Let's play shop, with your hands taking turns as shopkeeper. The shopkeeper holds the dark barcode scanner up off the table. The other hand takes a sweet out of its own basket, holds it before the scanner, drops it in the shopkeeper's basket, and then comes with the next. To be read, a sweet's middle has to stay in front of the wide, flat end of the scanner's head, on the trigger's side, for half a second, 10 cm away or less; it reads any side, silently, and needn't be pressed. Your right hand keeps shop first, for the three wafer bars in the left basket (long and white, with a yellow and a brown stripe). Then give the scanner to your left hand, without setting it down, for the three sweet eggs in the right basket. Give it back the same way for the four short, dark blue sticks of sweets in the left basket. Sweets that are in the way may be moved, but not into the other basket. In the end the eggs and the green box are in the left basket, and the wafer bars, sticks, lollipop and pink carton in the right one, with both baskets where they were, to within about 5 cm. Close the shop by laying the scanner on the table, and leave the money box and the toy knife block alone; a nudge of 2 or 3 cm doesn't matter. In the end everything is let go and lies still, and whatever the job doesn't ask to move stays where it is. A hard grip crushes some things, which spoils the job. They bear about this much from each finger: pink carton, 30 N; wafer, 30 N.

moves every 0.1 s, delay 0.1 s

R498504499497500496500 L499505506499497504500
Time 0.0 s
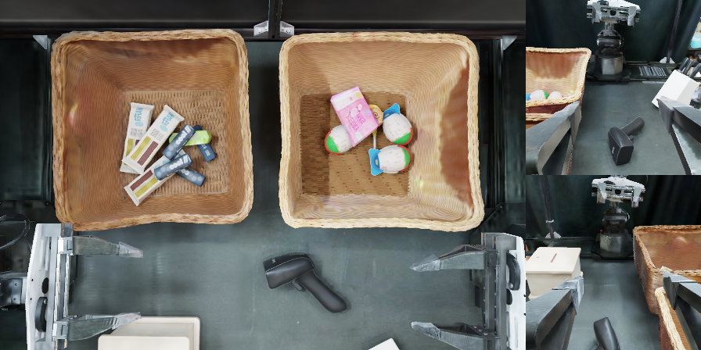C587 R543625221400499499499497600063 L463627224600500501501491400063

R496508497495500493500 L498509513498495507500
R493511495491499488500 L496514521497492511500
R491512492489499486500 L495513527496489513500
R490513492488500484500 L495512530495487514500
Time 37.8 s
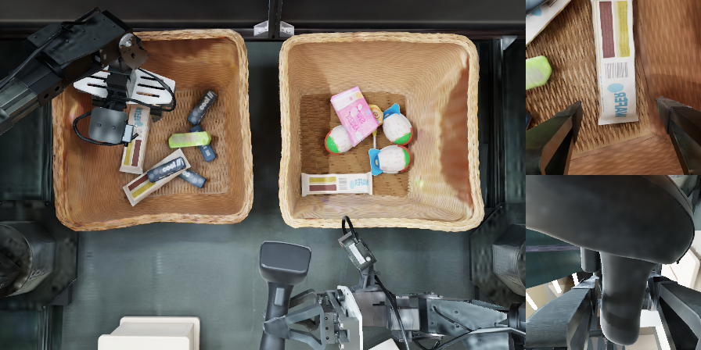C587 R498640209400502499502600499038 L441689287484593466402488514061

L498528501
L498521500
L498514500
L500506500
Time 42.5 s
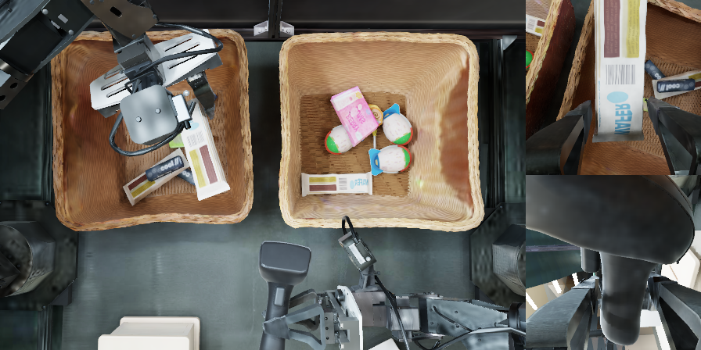C587 R498640209400502499502600499038 L478637274530585456410511459044

L532474470497489492490
L529480471497490493490
L527483471497491494490
L527486471496491495490
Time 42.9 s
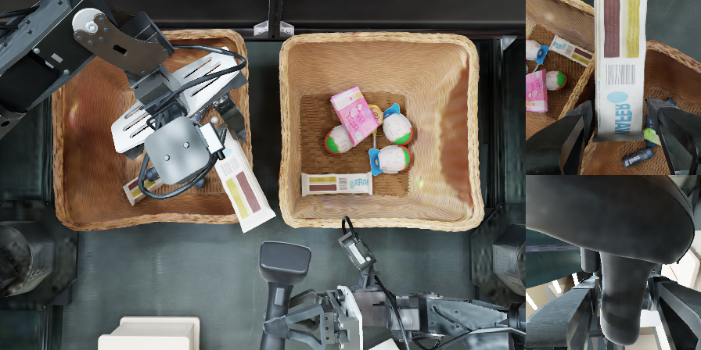C587 R498640209400502499502600499038 L489627264543580459417517446044

L524488473496491495490
L518492480497494496490
L514493485498495497490
L512495487498495498490
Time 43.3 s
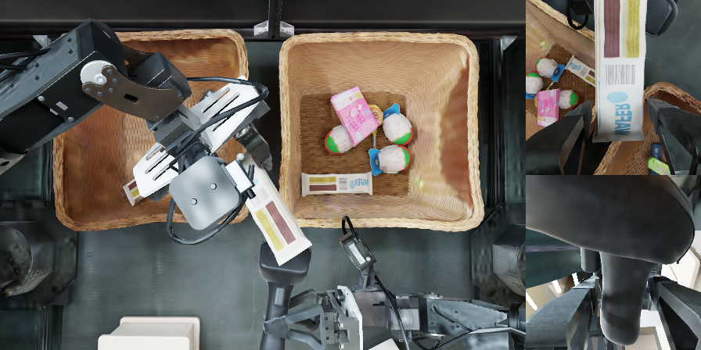C587 R498640209400502499502600499038 L498622255551577461424519438044

L512496488498495498490
L510496489498496498490
L508498492498496498490
L506499494499497499490
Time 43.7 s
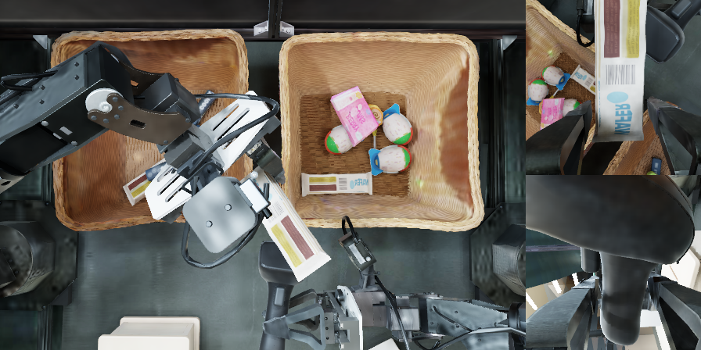C587 R498640209400502499502600499038 L501620251554575462427520435044

L506500495499497499490
L506499494
L506499494499498499490
L506499495499498499490
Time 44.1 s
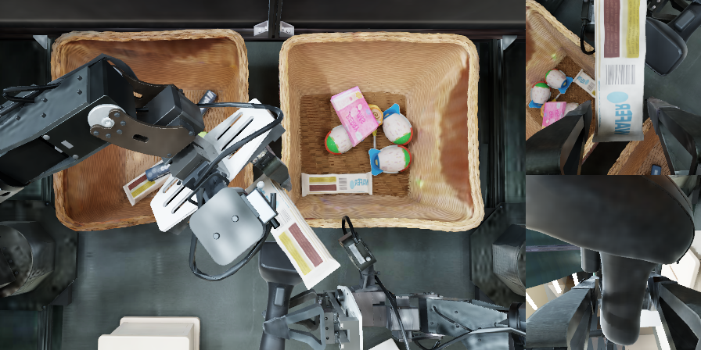C587 R498640209400502499502600499038 L503620249556574463429520433044

L504500498
L502501500
hold
L501502501
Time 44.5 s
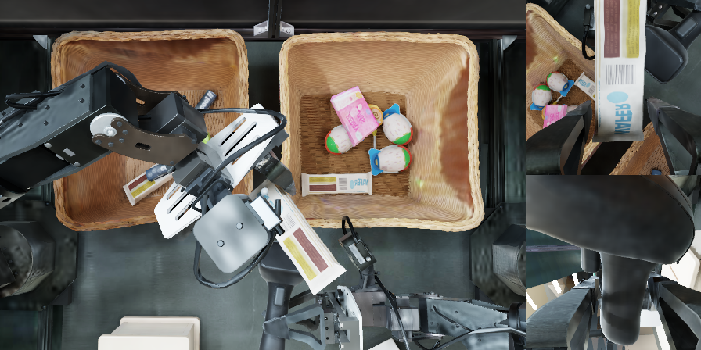C587 R498640209400502499502600499038 L504619248557574464430521432044

L501502501
L501501501
L501502500
L501502500
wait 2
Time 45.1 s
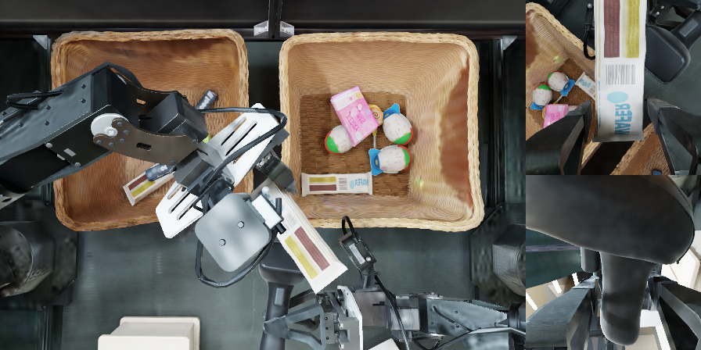C587 R498640209400502499502600499038 L504619248558573464430521431044

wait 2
L504510509498497503490
L508519518496493506490
L513527528495490508490
L517527534495488508490
L517524534496489508490
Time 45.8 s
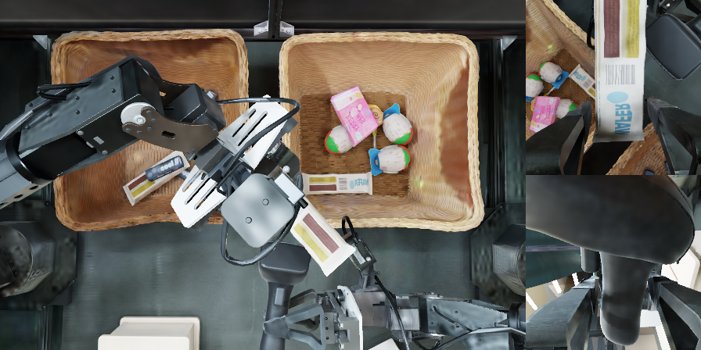C587 R498640209400502499502600499038 L507626252555576464435512425044

L522522530496489508490
L527521526495488509490
L526518522496489508490
L526520514496489509490
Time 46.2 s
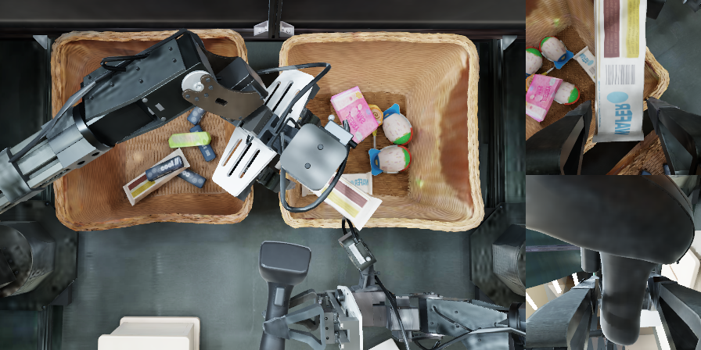C587 R498640209400502499502600499038 L515635262551580467448498415044

L527524509495489509490
L525523503496491508490
L519527498497492507490
L515531495497491507490
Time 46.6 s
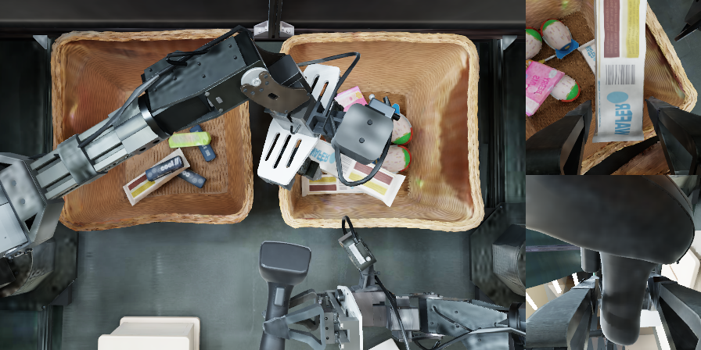C587 R498640209400502499502600499038 L522643264546583468459488409044

L514535495496490507490
L509528497497493505490
L507529496498494506490
L508533496497492507490
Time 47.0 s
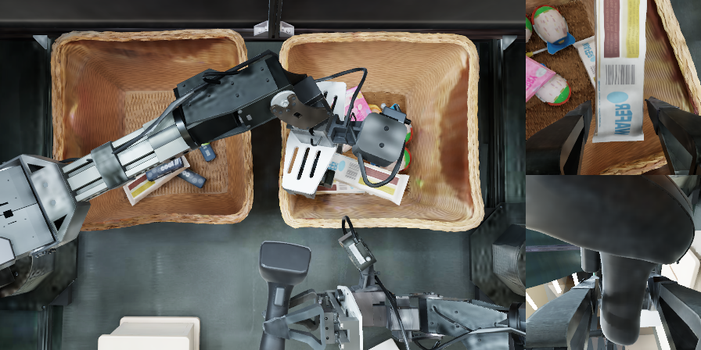C587 R498640209400502499502600499038 L526653262543585469471480406044

L510541494496491508490
L508531495497494506490
L507530495497494506490
L508534495497492507490
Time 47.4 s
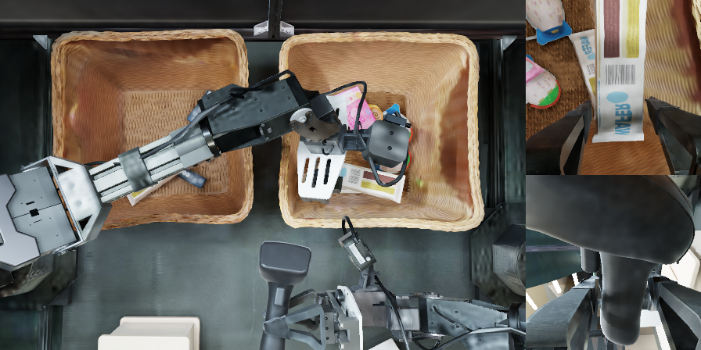C587 R498640209400502499502600499038 L529665260539587468482473405044

L510538495497491507490
L508527496498494504490
L507526497499495503490
L507531497498495504490
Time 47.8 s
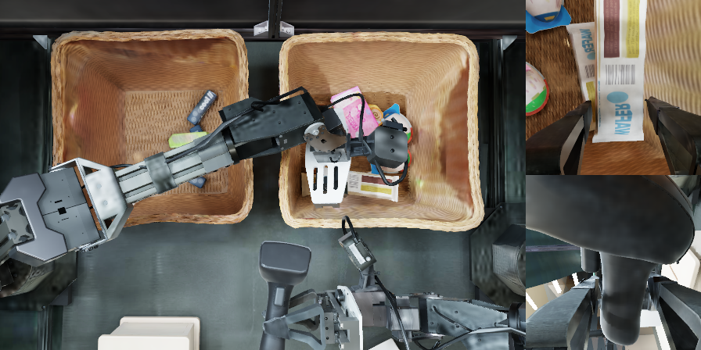C587 R498640209400502499502600499038 L532678257535588468495468405044

L505527498499496504490
L503519499500498502490
L503511500500499500490
L502506501500500500518
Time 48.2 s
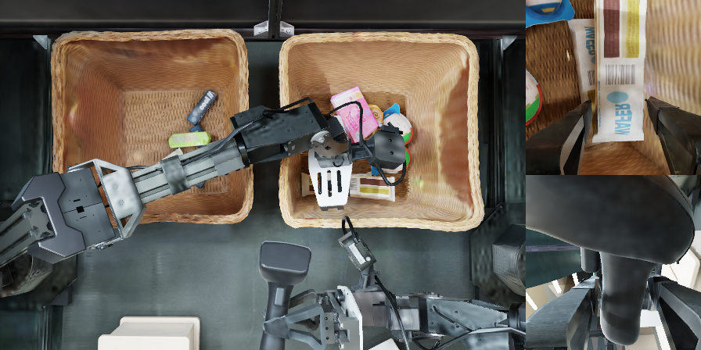C587 R498640209400502499502600499038 L533686256533589468500466406044

L501501502501500500518
L498485502501500500512
L497470502502499500500
L493450504503498500500
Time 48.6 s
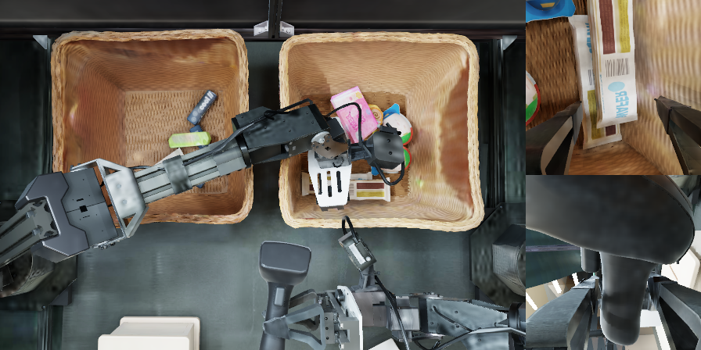C587 R498640209400502499502600499038 L532687256531589467502465406060

L491431505505497499500
L486420505507496498500
L482418505508495498500
L477421505508495498495
